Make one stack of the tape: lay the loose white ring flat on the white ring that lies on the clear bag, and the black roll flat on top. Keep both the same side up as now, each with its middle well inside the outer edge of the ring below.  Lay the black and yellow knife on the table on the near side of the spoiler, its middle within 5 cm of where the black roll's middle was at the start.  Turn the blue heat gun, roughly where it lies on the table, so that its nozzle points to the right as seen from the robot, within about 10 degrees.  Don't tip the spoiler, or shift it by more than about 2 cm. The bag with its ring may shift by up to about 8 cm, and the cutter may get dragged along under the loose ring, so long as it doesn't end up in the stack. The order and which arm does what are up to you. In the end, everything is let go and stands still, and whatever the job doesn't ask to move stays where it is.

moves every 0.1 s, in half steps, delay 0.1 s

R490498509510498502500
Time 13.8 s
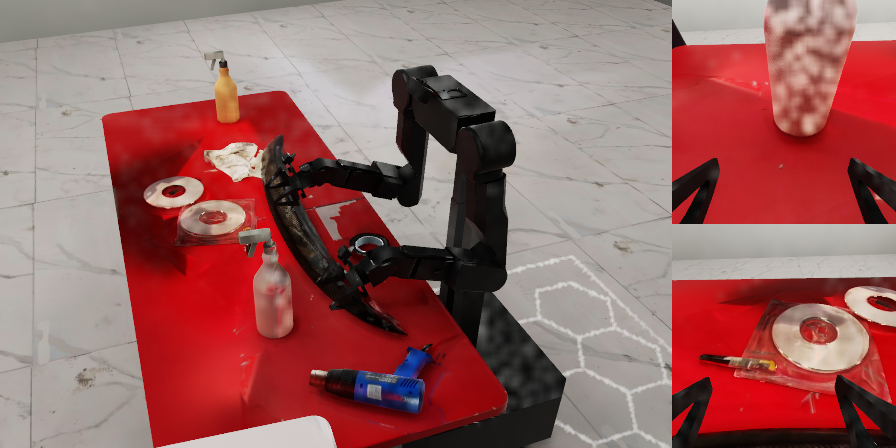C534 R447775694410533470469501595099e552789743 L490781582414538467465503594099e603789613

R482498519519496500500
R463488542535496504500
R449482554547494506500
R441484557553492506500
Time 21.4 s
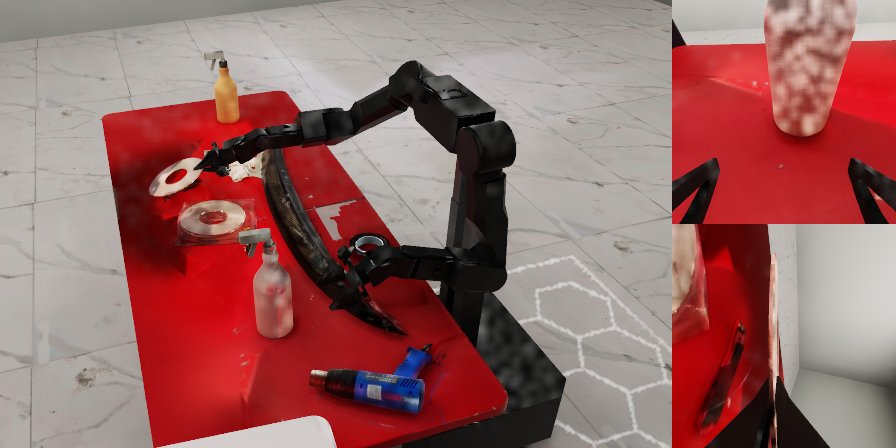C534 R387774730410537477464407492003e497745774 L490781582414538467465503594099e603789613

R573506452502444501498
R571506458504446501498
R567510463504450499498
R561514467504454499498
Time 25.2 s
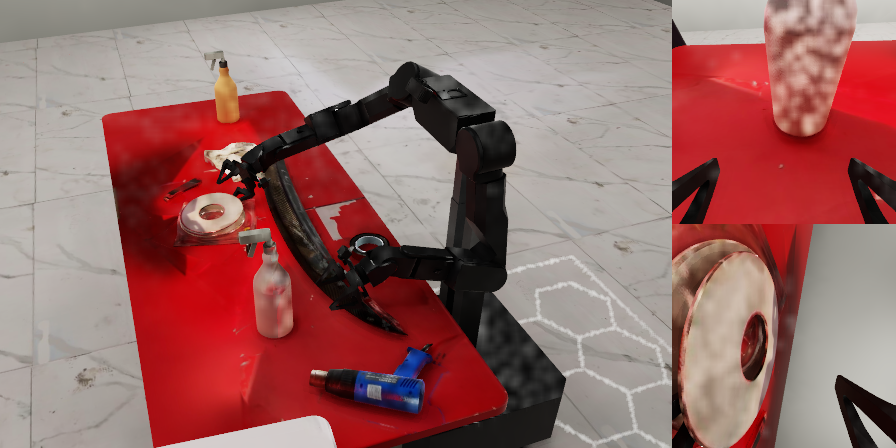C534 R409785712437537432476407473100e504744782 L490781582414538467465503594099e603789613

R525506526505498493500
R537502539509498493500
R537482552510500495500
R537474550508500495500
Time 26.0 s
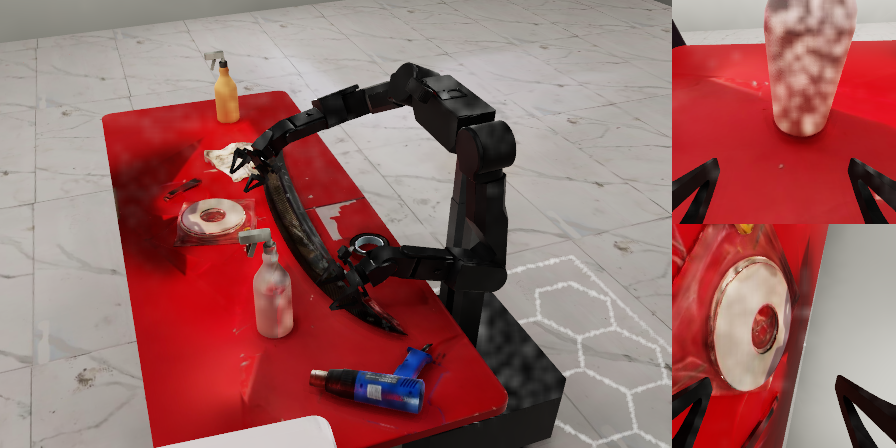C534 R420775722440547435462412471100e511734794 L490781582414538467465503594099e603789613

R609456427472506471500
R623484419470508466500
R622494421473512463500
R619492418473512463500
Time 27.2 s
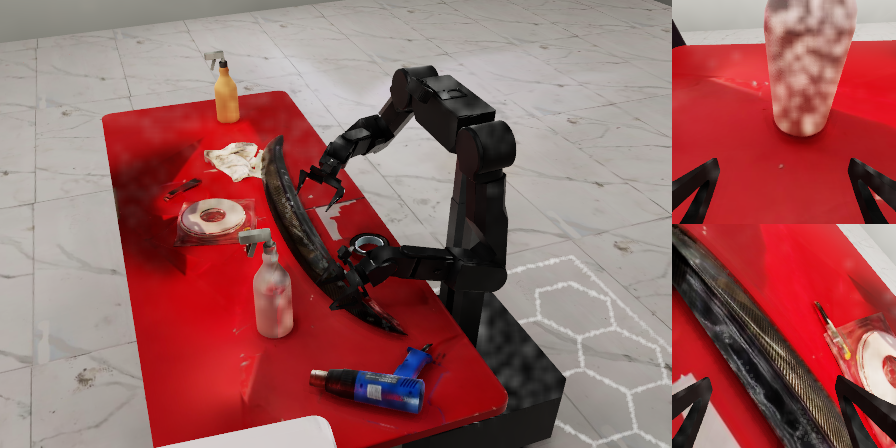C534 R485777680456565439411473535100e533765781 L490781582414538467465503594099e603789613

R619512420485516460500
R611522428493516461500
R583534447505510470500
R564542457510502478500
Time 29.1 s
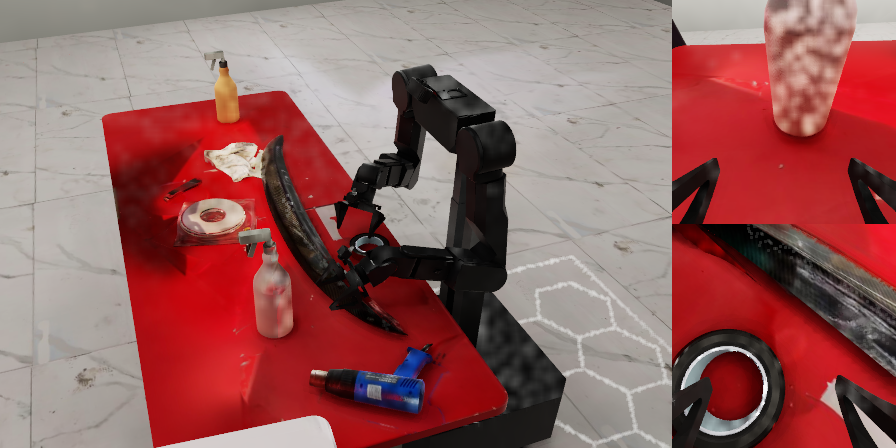C534 R511789664471581448412500548100e548784757 L490781582414538467465503594099e603789613

R501516498500500500460
R503532497500500500460
R506550500503500499472
R514560503505500498493
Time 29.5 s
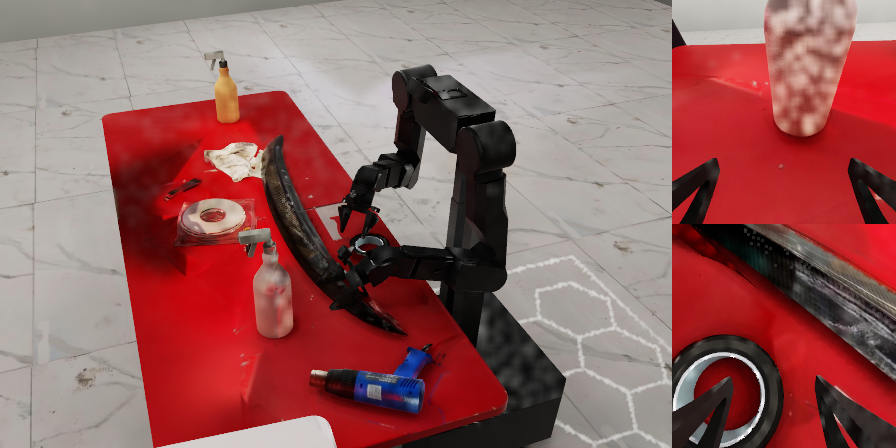C534 R510793662470579446412500548056e548784757 L490781582414538467465503594099e603789613

R515554505506500496500
R513542505
R509524503
R511514504
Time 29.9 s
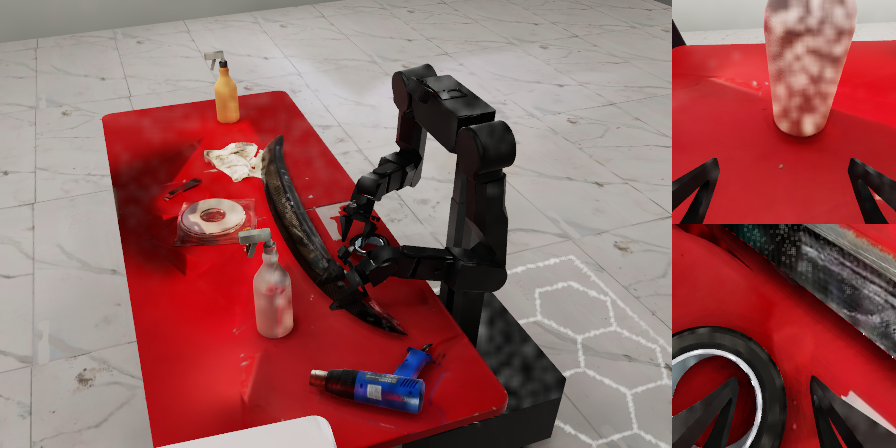C534 R510800663471580448412499548058e550784759 L490781582414538467465503594099e603789613

R512508502
R512506502
R512506502
R510506502
R510506502
R510506502
R510506502
R510506502
R510506502
R506504502
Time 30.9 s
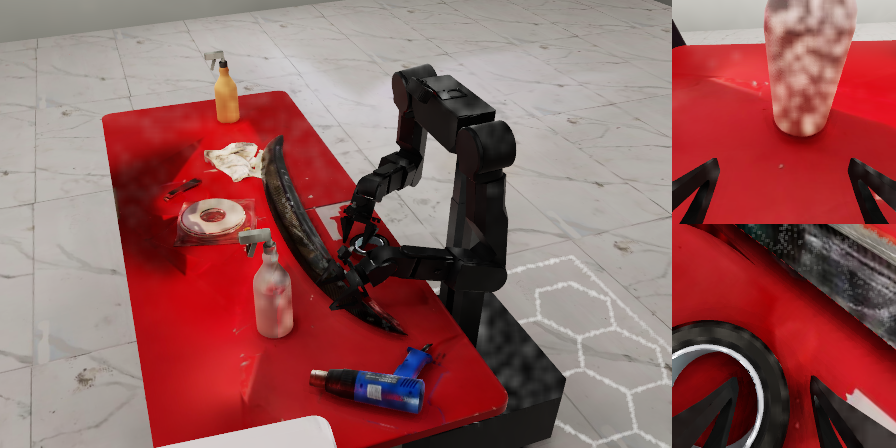C534 R511800663472581448412500548058e551784759 L490781582414538467465503594099e603789613

hold
hold
hold
R500500500500500500460
R500500500500500500460
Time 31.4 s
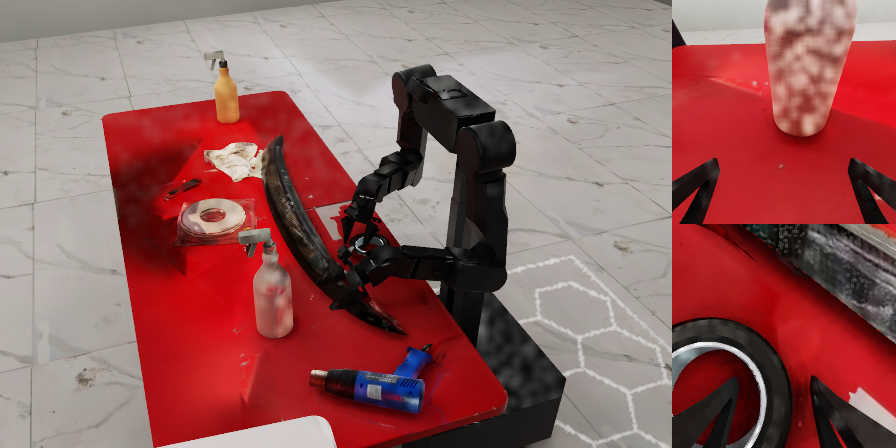C534 R511801663472581448412500548044e551784759 L490781582414538467465503594099e603789613

R500500500500500500460
R497504503502500501475
R497502503500500500475
R497502503500500500475
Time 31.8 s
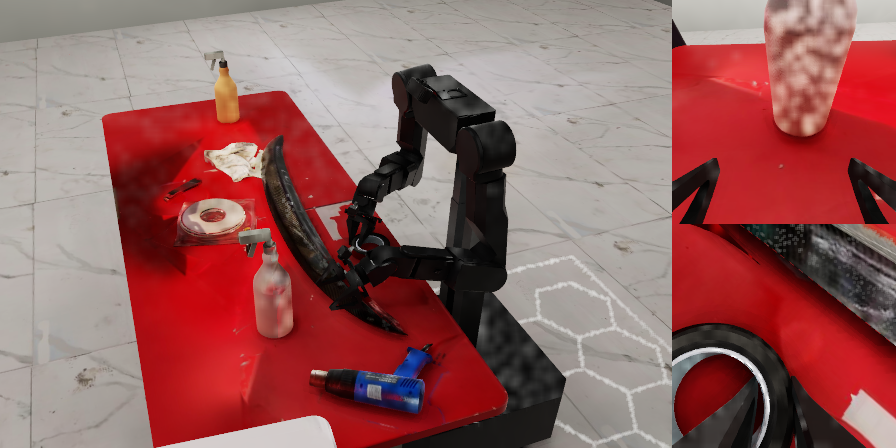C534 R512800662472580447412500547026e551784759 L490781582414538467465503594099e603789613

R497504503
R496504505
R498504506
R496504505
R499480504497502501490
R499456504494502504490
R503410499484500509490
R503370492474500514490
R463370508476508515490
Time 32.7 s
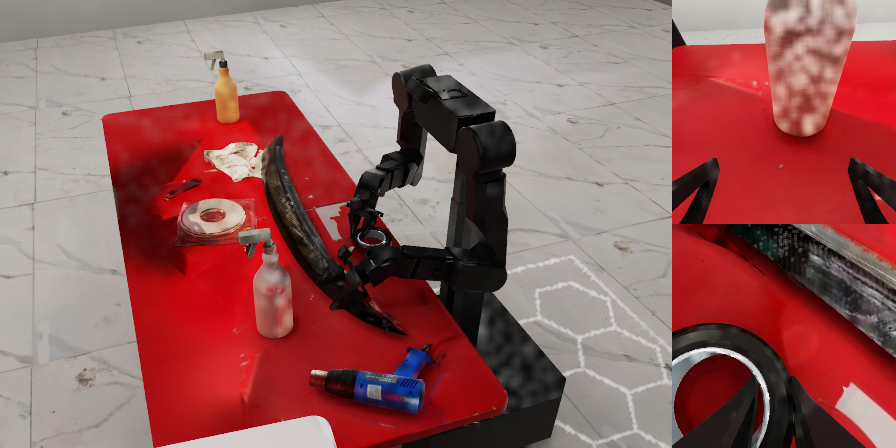C534 R513789663470576443412500547026e549783759 L490781582414538467465503594099e603789613

R426388522479516511490
R378426537487526512490
R365462551495528509490
R360486558503530503490
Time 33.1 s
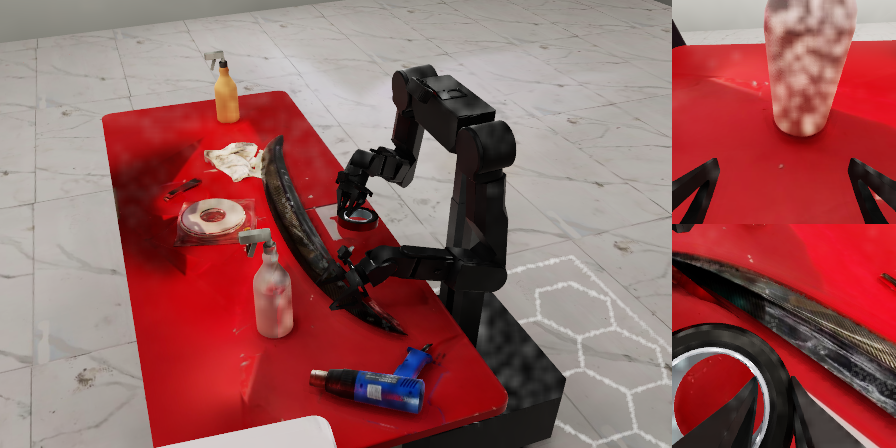C534 R493776671459571443420502560026e541781761 L490781582414538467465503594099e603789613

R354492558504532501490
R356488552502530501490e423470513
R357490554502530501490e422466514
R355488558506528502490
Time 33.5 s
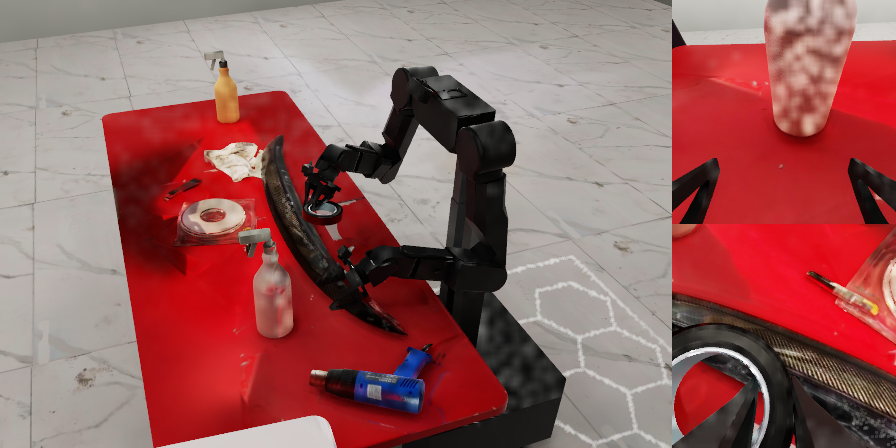C534 R471777680451573453432501573026e531777763 L490781582414538467465503594099e603789613

R356488556502530501490
R357488554500530500490
R358490557501532498490
R357488559501532498490
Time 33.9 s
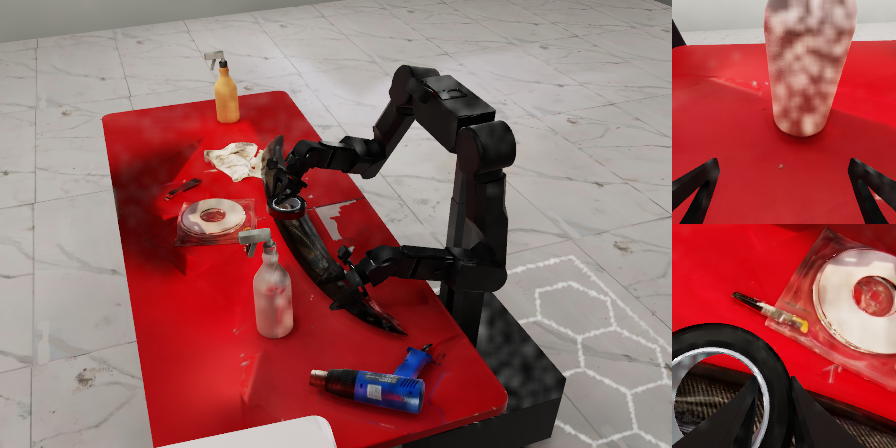C534 R442778692444576467449500586026e517771763 L490781582414538467465503594099e603789613

R358486557500530500490e425458490
R358492557501528498490e423452489
R357496559505524498490
R365512545503516492490
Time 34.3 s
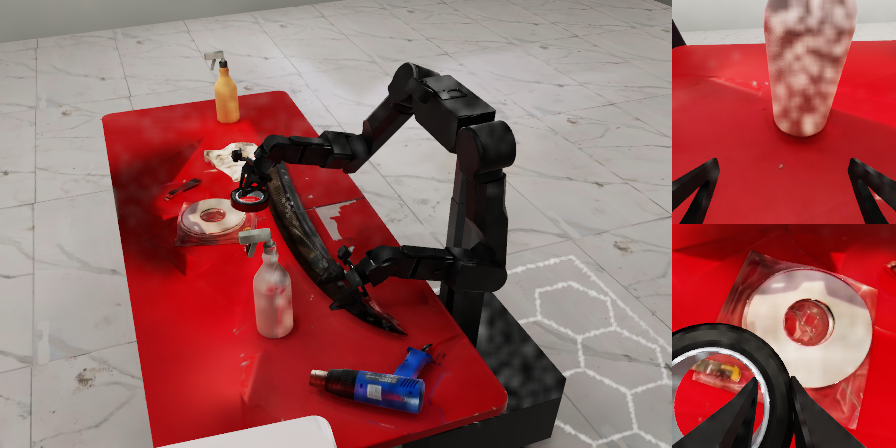C534 R415778704440577478465499594026e504763760 L490781582414538467465503594099e603789613

R369524538502510490490
R387540531502506490490
R406552525502504490490
R449564511501504492490
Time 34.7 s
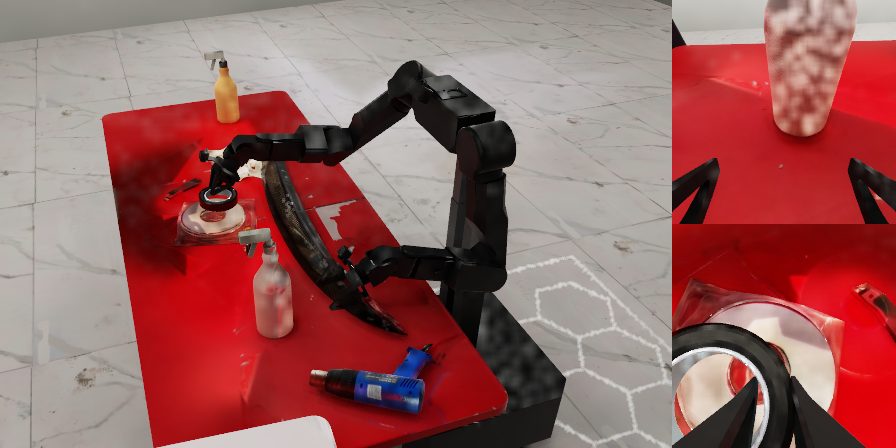C534 R395784711442579482467498594026e494756756 L490781582414538467465503594099e603789613

R478566496498504493490
R499546485
R505532487
R503516492
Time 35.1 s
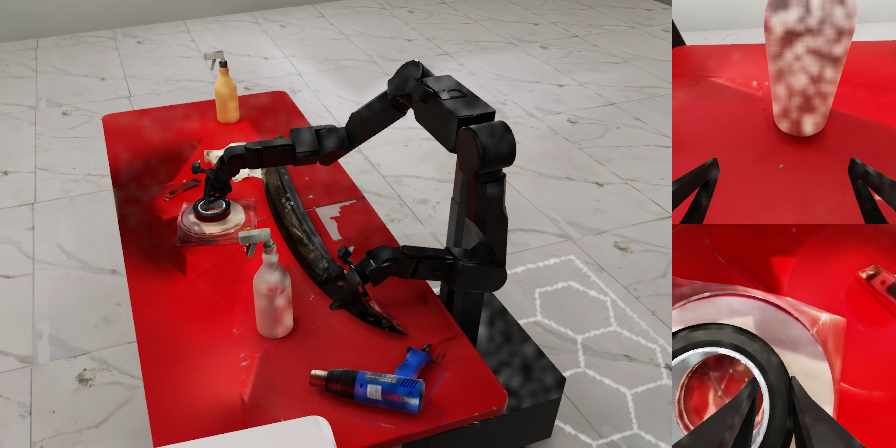C534 R393795713444581483469499595026e491754753 L490781582414538467465503594099e603789613

R506520496
R505512493
R501502492
R502502490
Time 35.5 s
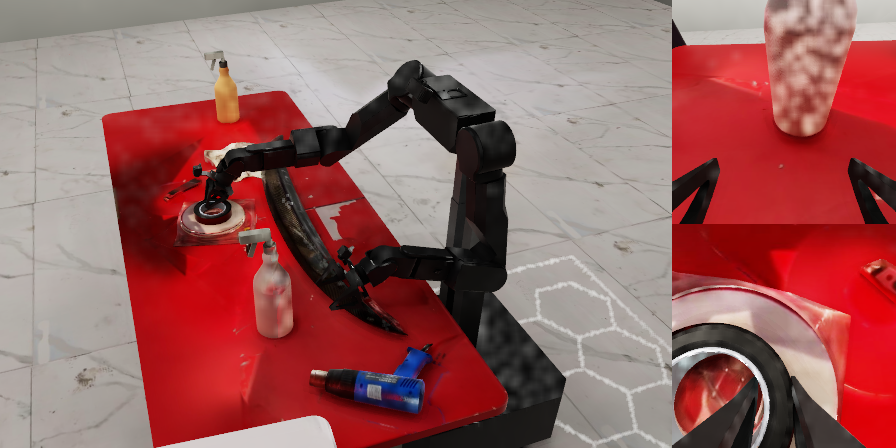C534 R393797713444581483469499595026e492755754 L490781582414538467465503594099e603789613

R502502490
R502502490
R501502492
R501502492
R501502492
R501502492
R501502492
R501502492
R503502492
R501502492
R503502492498498499527
R503502492498498499527
R503502492498500499524
R500498494499500502506
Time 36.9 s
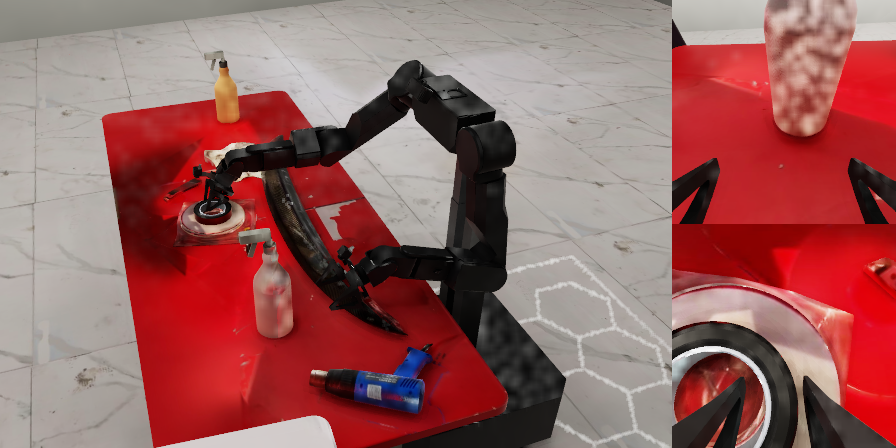C534 R394797713444581482468499595051e492755753 L490781582414538467465503594099e603789613

R499498496
hold
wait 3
R501476498
R501456498
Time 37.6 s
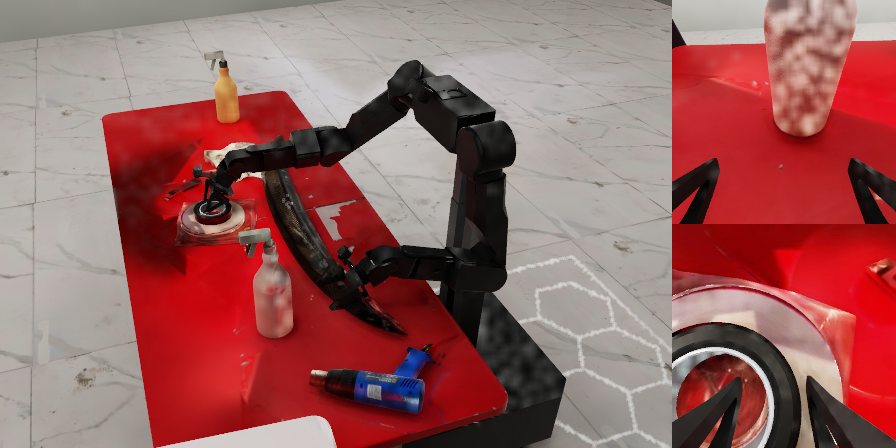C534 R394797713445581482468499595051e492755754 L490781582414538467465503594099e603789613

R501416492499494502500
R504388489499488504500
R512398479499468508500
R523420461498452510500
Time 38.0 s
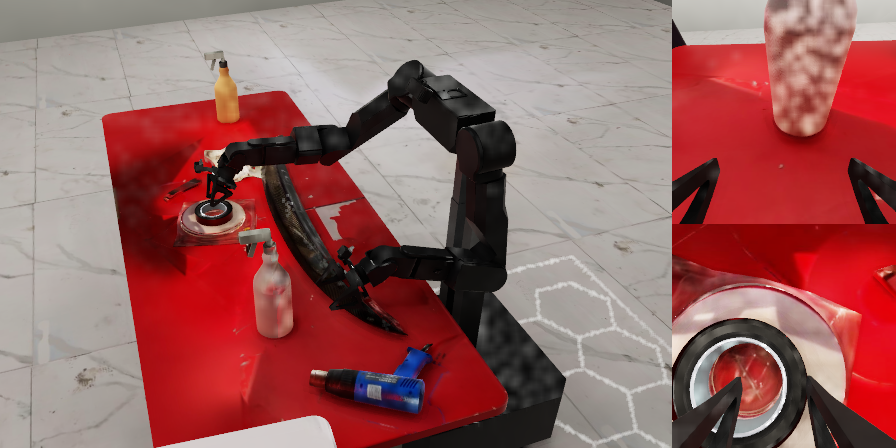C534 R398786707449582474456501590051e492754756 L490781582414538467465503594099e603789613

R537460456502448505500
R542480454505446504500
R545488452506446502500
R540482455506448502500
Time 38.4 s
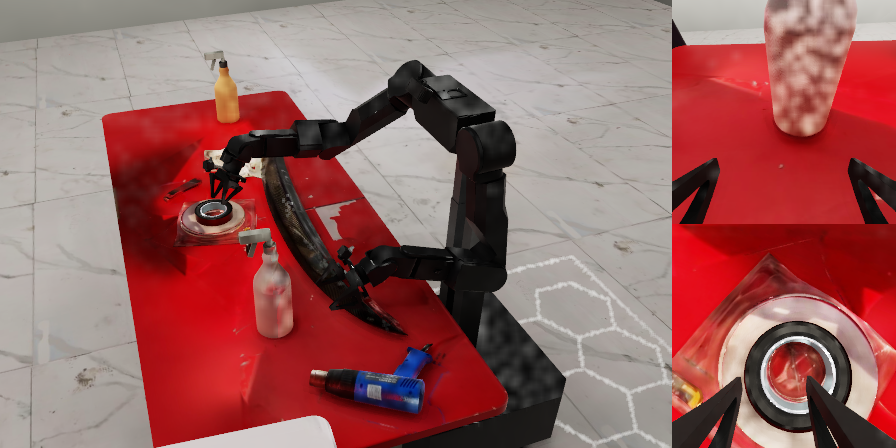C534 R411783694466582455421500561051e491750758 L490781582414538467465503594099e603789613

R537480456506446502500
R536484460504448501500
R535492462506450502500
R537494456506448500500
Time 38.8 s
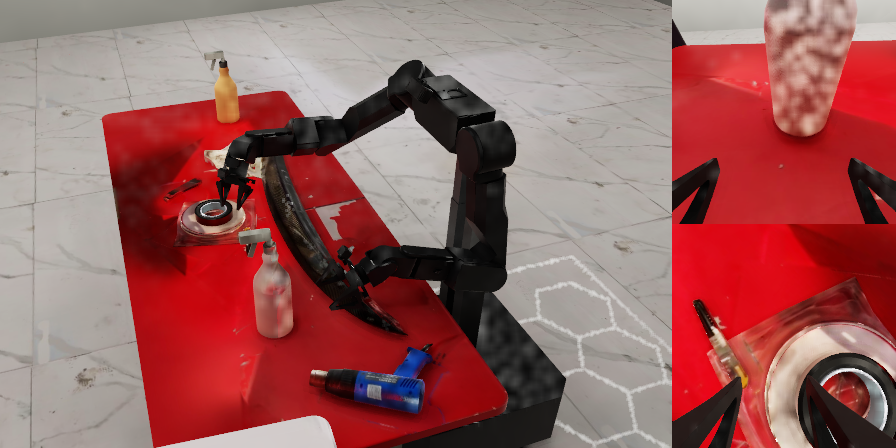C534 R420782685483583448404498529051e487747756 L490781582414538467465503594099e603789613

R534496453504452499500
R533500444502456501500
R532518452503464499500
R527528461503472499500
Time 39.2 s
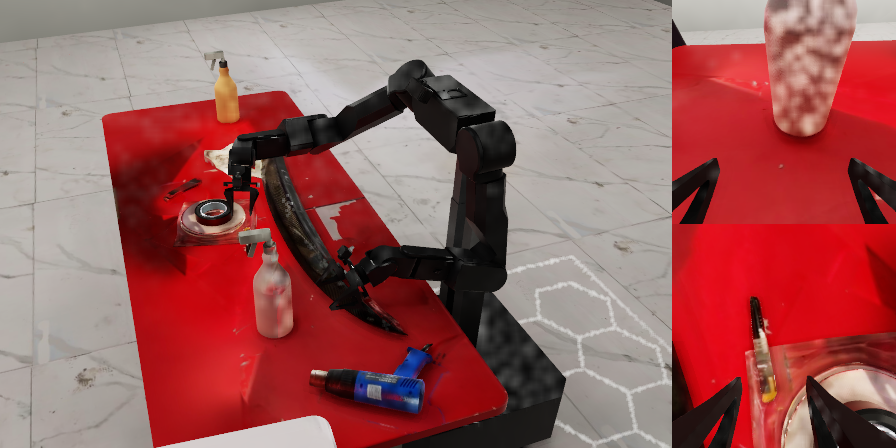C534 R430785674503584446400499493051e483744750 L490781582414538467465503594099e603789613

R515524476502482501500
R509514482502488501500
R499500491501494503500
R493492495
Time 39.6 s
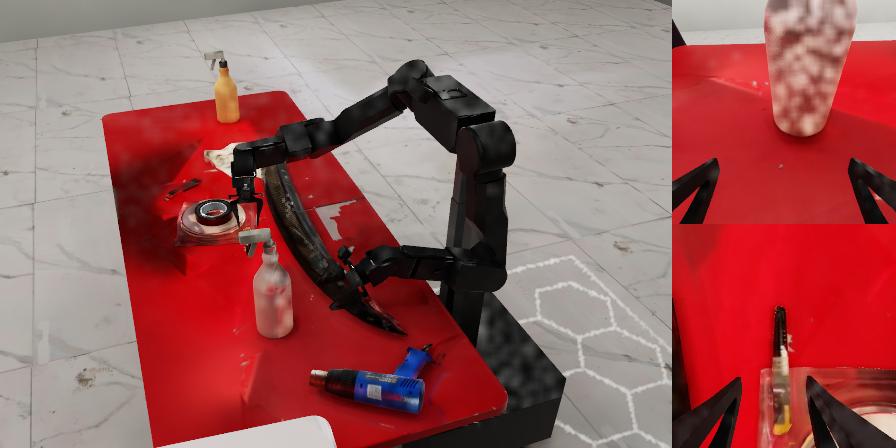C534 R433790671508585447401501486051e482744746 L490781582414538467465503594099e603789613

R490488498
R490486498
R490486498
R490486498
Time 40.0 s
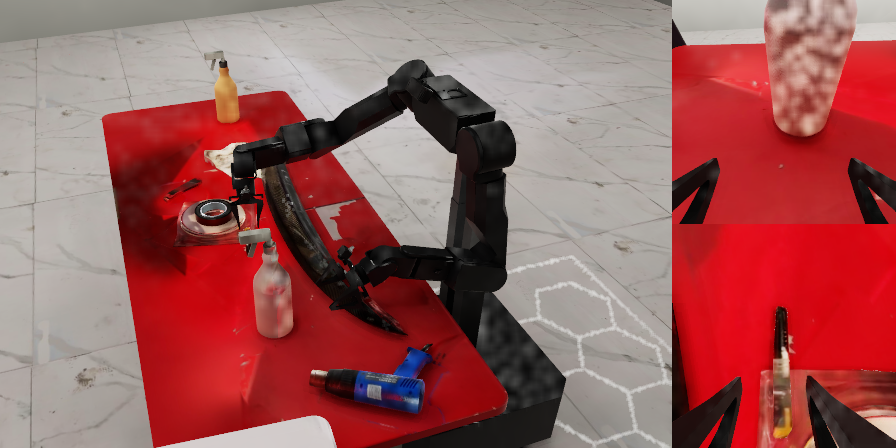C534 R433790671508585447401500486051e481744745 L490781582414538467465503594099e603789613

R490486498
R492488499
R492486499
R492486497
R492486499
R492486497
R492488497
R493506491499498502493
R493526483499498502493
R493538478
R497538480
R495532490
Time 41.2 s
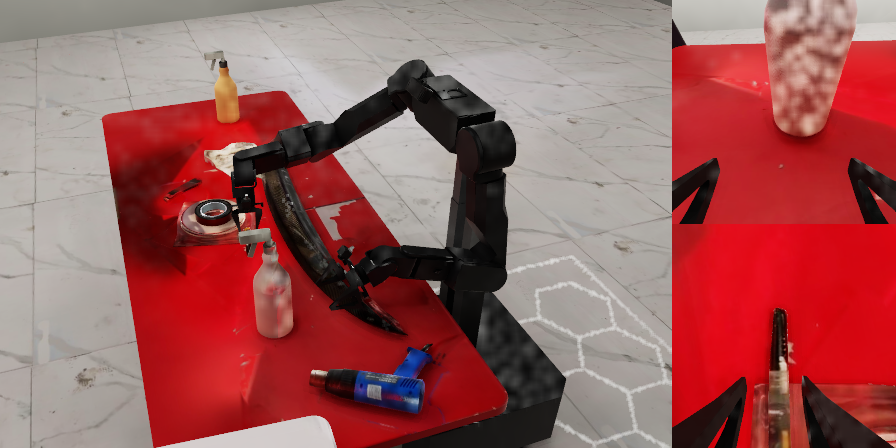C534 R432799668508584447401500485044e481745741 L490781582414538467465503594099e603789613

R495526496
R496514501
hold
R496496499
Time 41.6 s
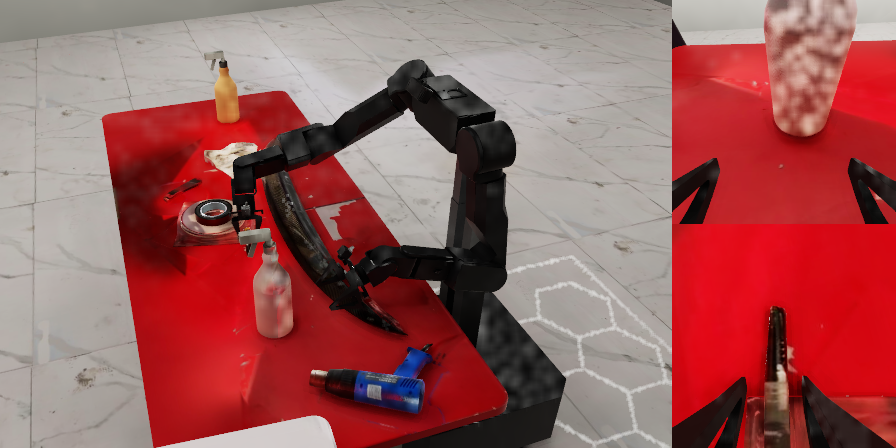C534 R432802667508584447401500485044e481746740 L490781582414538467465503594099e603789613

R496496499
R496498499
R496498499
hold
R498498499
R496496499
R496496499
R496496499
R496496499
R496496499
R496496499502500501460
R496496499502500501460
R498498499502500501471
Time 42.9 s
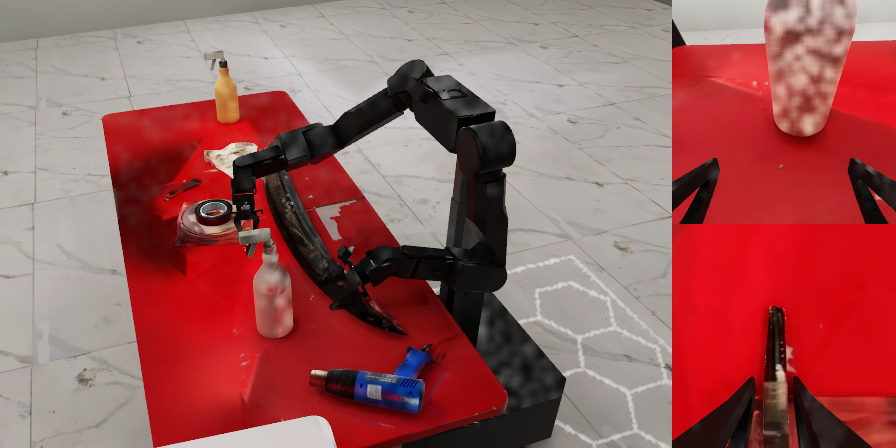C534 R432801667508585447401500485018e481745740 L490781582414538467465503594099e603789613

R498500499500500500483
R498498499499500502484
R500498500500500500484
hold
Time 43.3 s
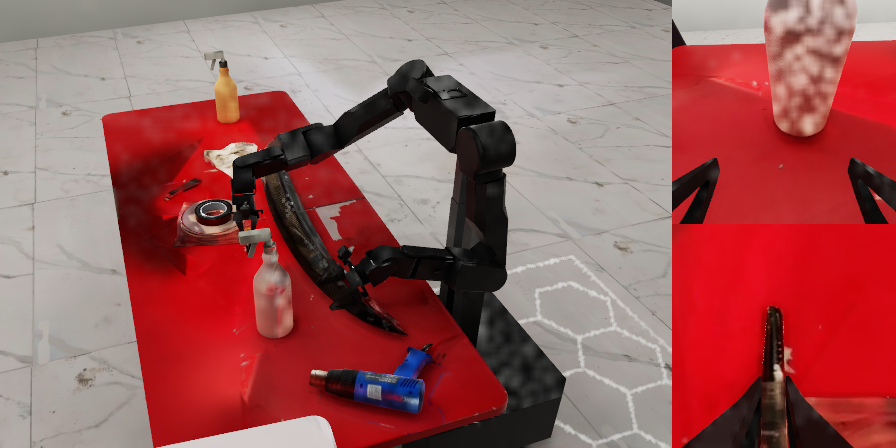C534 R432801667508584447401500486018e481745740 L490781582414538467465503594099e603789613

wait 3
R500474500
R504452499497500501490
R512412496490500503490
R521386501489502502490
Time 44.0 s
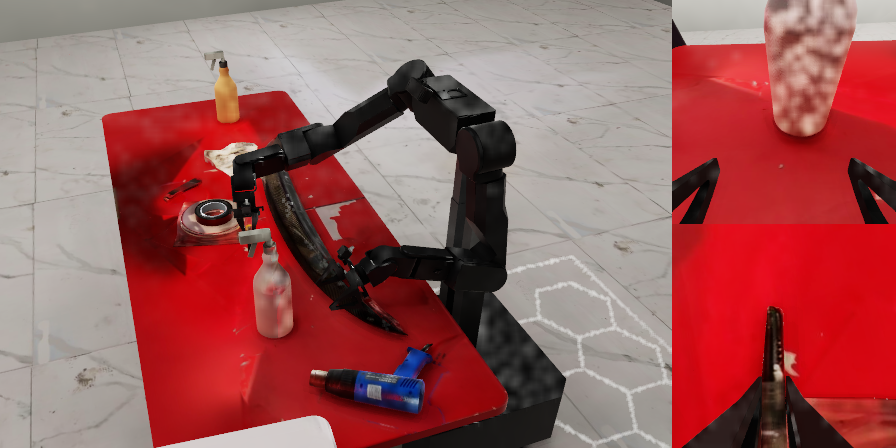C534 R435790665510583445401503485018e483747744 L490781582414538467465503594099e603789613

R559410508490504505490
R600440505489504507490
R644476495490500505490
R652486487490500505490e570548570
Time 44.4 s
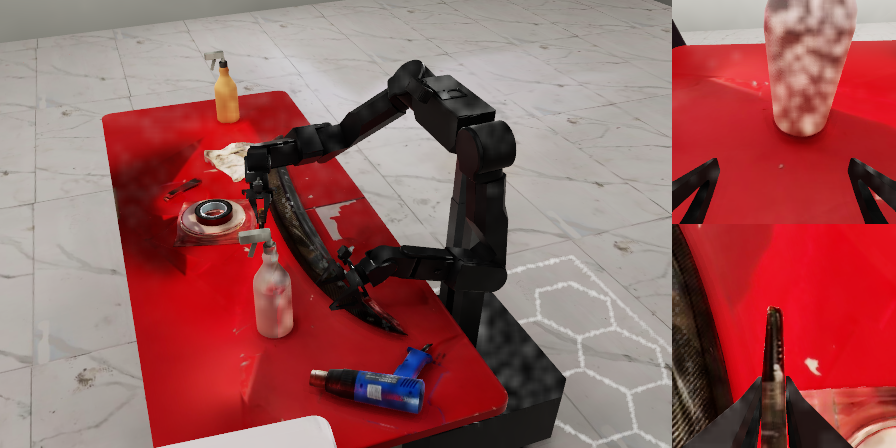C534 R451782665507581442400502492018e490753753 L490781582414538467465503594099e603789613

R646478485489502507490e565536560
R644480495493502508490
R653486489490500505490
R656488486489500502490
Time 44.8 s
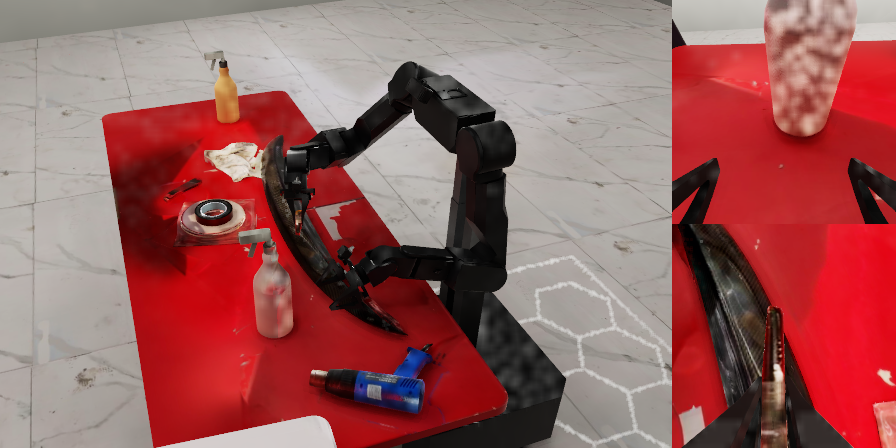C534 R482781662502578438400501497018e506763762 L490781582414538467465503594099e603789613

R646480485488504504490e570540519
R648476479486504503490e569540510
R655486484490498503490
R655494482490500498490
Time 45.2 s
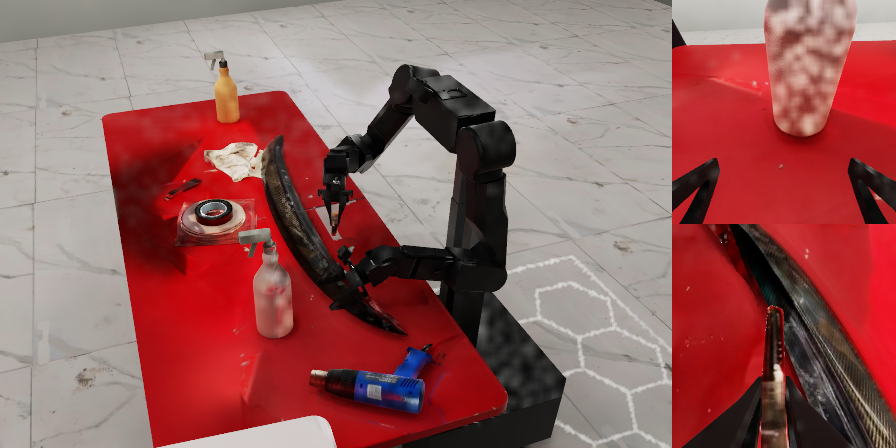C534 R504780660496576435400498503018e519771764 L490781582414538467465503594099e603789613

R623524483501500496490
R593554489512498496490
R548574496520500497490e517512487
R528582499524500494490e500504489
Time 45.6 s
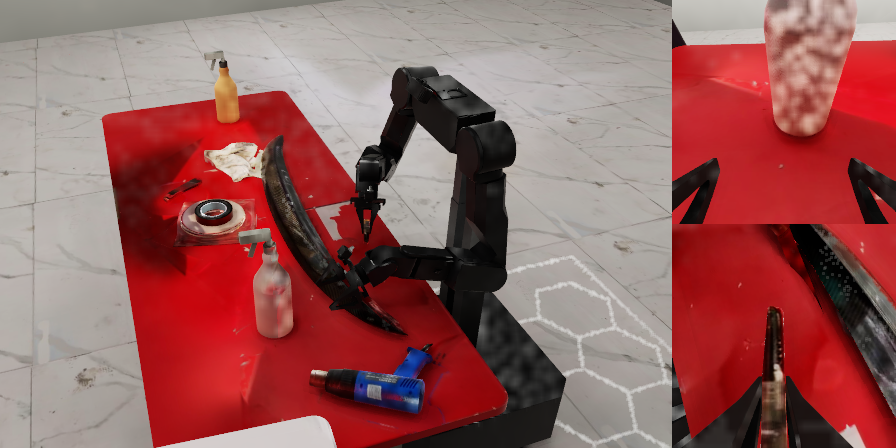C534 R523789657497579439400499504018e530779761 L490781582414538467465503594099e603789613

R509572503520498499490
R497552503511500500490
R496536501
R497532501
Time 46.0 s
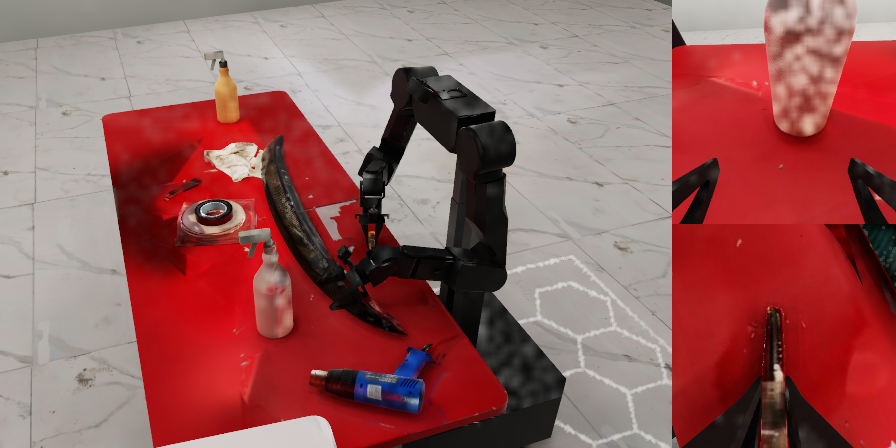C534 R524800657498584446400500504018e531779760 L490781582414538467465503594099e603789613

R499520502
R502512505
R504506506
R502506505
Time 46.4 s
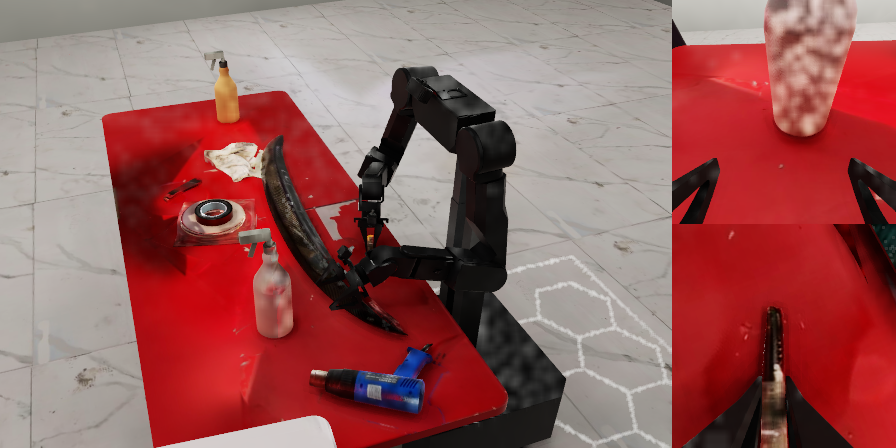C534 R523802657498584446400500504020e531779760 L490781582414538467465503594099e604789613

R502506505
R504506506
R502506505
R502506505
R504506506
R504506506
R502506505
R504506506
R504506506
R504506506500500500536 L514498486503494499500
R504506506500500500536 L530494470504486495500
R504506506502500501530 L554486445507476492500
R502506505503500499510 L572478430509468493500
R504486506 L588478417510462491500
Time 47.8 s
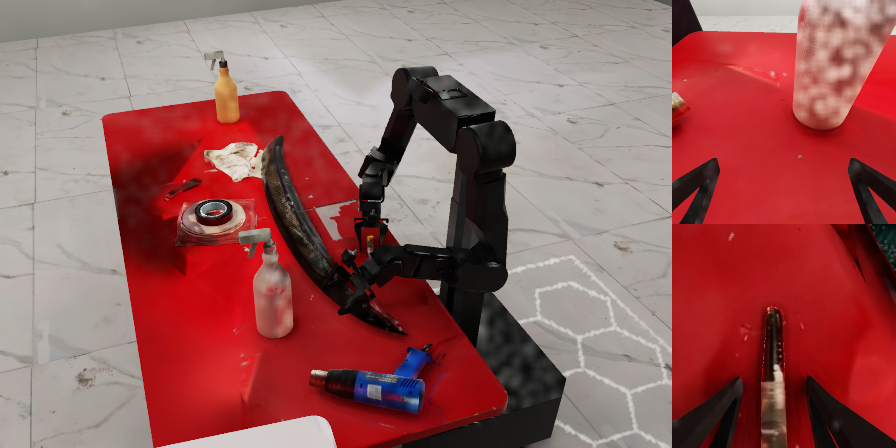C534 R523802657497584446400499504052e531779760 L498780573422545457452500588099e604789613

R502464505 L593478414510460489500
R494428511495508502500e479490505 L596474411510460489500
R484396515487514506500e475486510 L595472409510460489500
R473400545477524511500 L593470402509460488500
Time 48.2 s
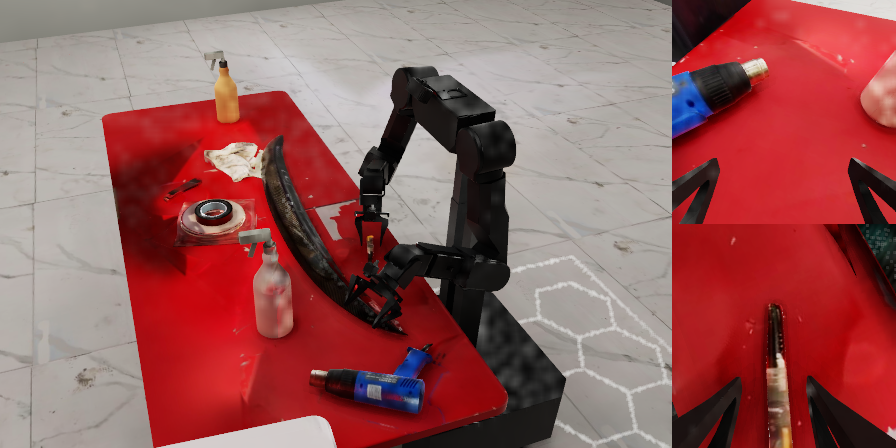C534 R524792659496584447400501509052e532778763 L517779557442559444429498571099e606788612

R459424577472542513500 L589470400509460488500
R462456599481546510500 L576484408510464489500
R475464587481540506500 L571506417515470488500
R472464566482534508500 L556528433517476487500
